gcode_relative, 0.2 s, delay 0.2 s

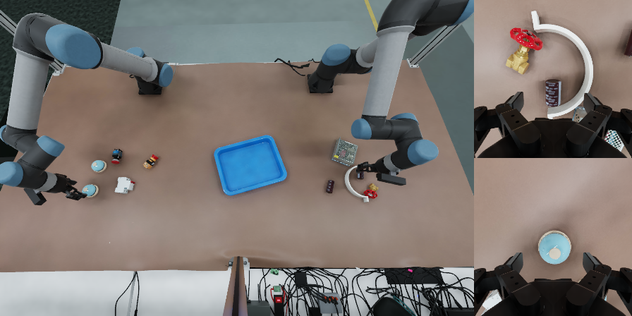R 676 -732 78, 0 0 -100, -66 -75 0, 85. L 592 647 74, 0 0 -100, -23 -97 0, 85. Camera 828 35 938, -34 -2 -94, -1 100 -2

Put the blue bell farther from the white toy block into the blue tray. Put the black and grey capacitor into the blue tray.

T1 G91 G1 X-1.8 Y-0.3 Z-8.6
T2 G91 G1 X-0.8 Y1.0 Z-7.3 A0.0 B0.0 C0.0 S48.0
